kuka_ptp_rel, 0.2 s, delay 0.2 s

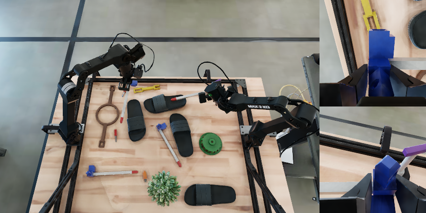R joints -33 79 32 -5 38 27, 260 -266 101, 78 6 -62, 19 -97 13, 22. L joints 44 117 102 -73 -5 51, 290 182 136, 10 2 -100, -99 12 -9, 22. Camera -294 14 1054, 43 0 -90, 1 -100 0

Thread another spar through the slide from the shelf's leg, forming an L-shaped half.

R: GRIP(0.0)
L: PTP_REL {A1 2.23, A2 3.69, A3 3.96, A4 0.11, A5 -0.13, A6 -2.65}
L: GRIP(0.0)
